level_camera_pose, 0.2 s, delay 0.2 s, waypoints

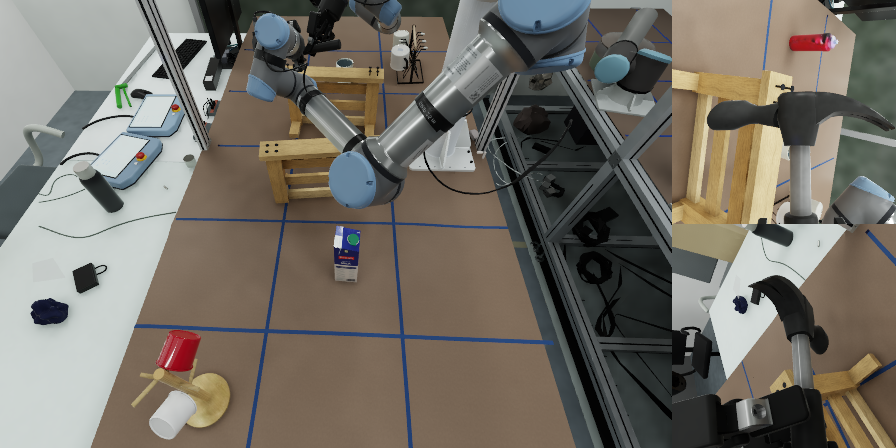R -86 561 1081, -48 65 -59, 38 76 52, 27. L -117 568 1087, 13 58 81, -9 -80 59, 50. Camera 1011, -1 81 58, 100 1 0
R479640520452565441538576552027 L471642522513558581491420559050

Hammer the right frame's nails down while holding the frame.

R479640520452565441538576553000 L471642522513558581491420559000
